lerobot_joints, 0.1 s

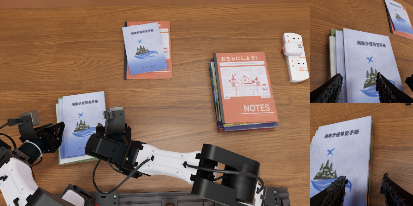R joints 72 115 68 -6 30 58, 238 183 75, 65 37 -66, 20 -92 -32, 41. L joints 53 69 30 -32 52 34, 233 337 106, 74 -32 -59, -3 -90 44, 41. Camera 32 35 897, 32 -1 -95, -3 -100 0
{"right_j1.pos": 71.7, "right_j2.pos": 115.0, "right_j3.pos": 68.4, "right_j4.pos": -6.4, "right_j5.pos": 29.9, "right_j6.pos": 57.7, "right_grip.pos": 46, "left_j1.pos": 52.6, "left_j2.pos": 69.2, "left_j3.pos": 29.5, "left_j4.pos": -32.3, "left_j5.pos": 51.7, "left_j6.pos": 34.0, "left_grip.pos": 46}

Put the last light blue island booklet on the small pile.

{"right_j1.pos": 71.3, "right_j2.pos": 111.0, "right_j3.pos": 71.5, "right_j4.pos": -7.4, "right_j5.pos": 29.2, "right_j6.pos": 57.1, "right_grip.pos": 45, "left_j1.pos": 53.5, "left_j2.pos": 66.9, "left_j3.pos": 33.3, "left_j4.pos": -37.1, "left_j5.pos": 51.9, "left_j6.pos": 34.4, "left_grip.pos": 45}
